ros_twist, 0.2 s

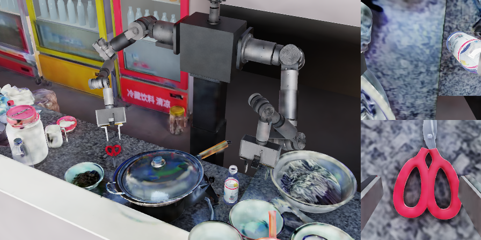R 349 -392 77, 43 37 -82, 66 -75 1, 54. L 459 417 257, 2 -2 -100, 1 -100 2, 80. Camera 1718 737 1381, -73 -39 -56, -47 88 0

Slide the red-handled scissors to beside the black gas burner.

right_twist: {linear: {x: 0.000, y: -0.017, z: -0.009}, angular: {x: -0.01, y: -0.01, z: -0.04}}
right_gripper: {position: 0.054}
left_twist: {linear: {x: 0.000, y: 0.000, z: 0.000}, angular: {x: 0.00, y: 0.00, z: 0.00}}
left_gripper: {position: 0.080}
